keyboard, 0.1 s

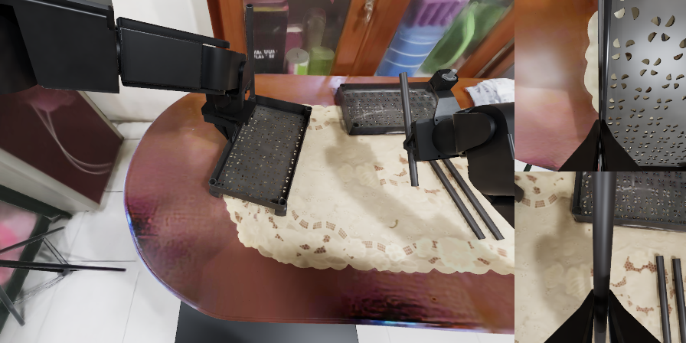R 303 367 272, 0 87 49, 100 -4 9, 12. L -65 433 342, -5 99 -15, 95 0 -30, 2. Base. Camera 487, -1 87 50, 100 1 0

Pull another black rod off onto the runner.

R> d16 f7 s12 k4 q1 l1 x12 L> x2
